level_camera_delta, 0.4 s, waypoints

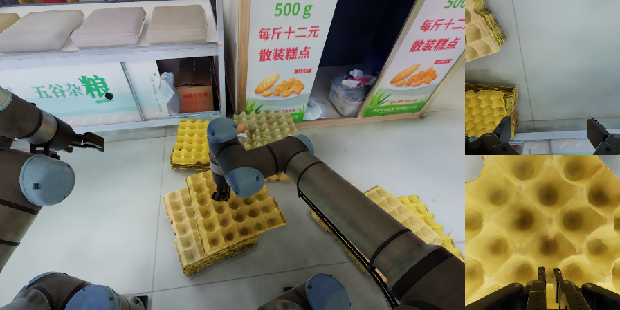R -25 677 417, 0 100 1, -43 1 -90, 12. L -434 492 468, -1 88 47, -100 1 -5, 87. Camera 920, 0 74 67, 100 0 0

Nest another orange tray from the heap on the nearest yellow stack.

R410529486501494500488
